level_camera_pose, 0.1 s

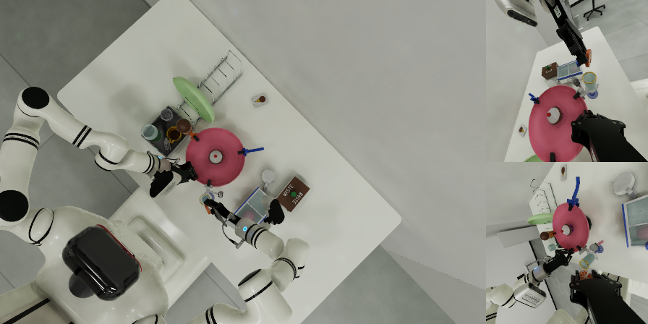R -80 1151 -56, -67 64 36, 32 70 -64, 38. L -146 1233 42, 56 82 -15, -68 36 -64, 4. Camera 1354, 1 100 7, 100 -1 0
R480788236433564536532570436038 L464808260556582485432536436004

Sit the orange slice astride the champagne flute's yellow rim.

R479789237431562538528571436025 L464808260556582485432536436000
